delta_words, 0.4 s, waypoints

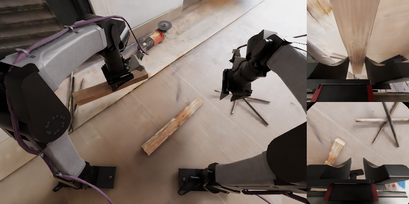R 315 448 236, 9 98 16, 98 -6 -20, 41. L -171 450 298, -4 100 3, 47 5 -88, 50. Camera 578, 1 90 43, 100 -1 0

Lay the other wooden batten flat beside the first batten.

R right 149 down 14 away 39 tipaway 2 ccw 36 tipright 2 close 15 L right 138 down 18 away 11 tipaway 1 ccw 11 tipright 4 close 43
